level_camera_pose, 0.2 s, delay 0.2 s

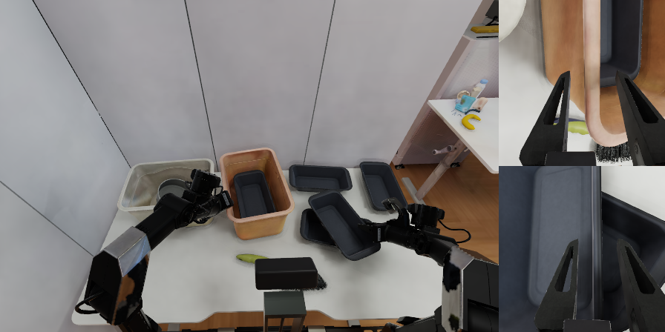R 359 707 394, -46 61 64, 89 32 33, 34. L -95 635 433, 36 75 55, 85 -51 15, 39. Camera 815, -2 72 69, 100 3 0
R590677349454561564589532533034 L476659358536575555585449515039

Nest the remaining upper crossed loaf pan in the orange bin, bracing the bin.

R589677349453561564588532534000 L477659358536576555585449515000
